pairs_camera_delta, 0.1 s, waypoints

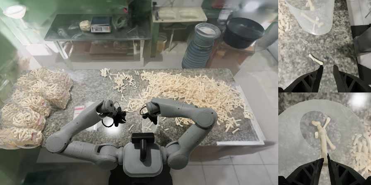R 97 224 1152, -1 52 86, -32 -81 49, 11. L -109 220 1081, 42 51 75, -7 84 -54, 20. Camera 1285, 0 -53 -85

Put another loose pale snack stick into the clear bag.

R: position x=-7 y=+38 z=+41 rotation rx=-1.4 ry=+0.1 rz=-0.3 grip=-1 | L: position x=+0 y=+1 z=-1 rotation rx=+0.3 ry=-0.1 rz=+0.3 grip=+1
